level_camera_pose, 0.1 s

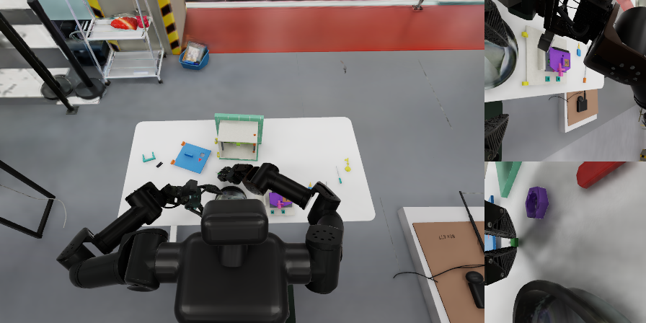R -120 1240 623, -61 70 37, -50 1 -86, 11. L -85 1119 417, 86 51 2, 2 0 -100, 83. Camera 1256, -1 87 49, 100 1 0
R470810406439570537450501414011 L479780354586551502502500400083

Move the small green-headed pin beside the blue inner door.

R470810406439570536450501414000
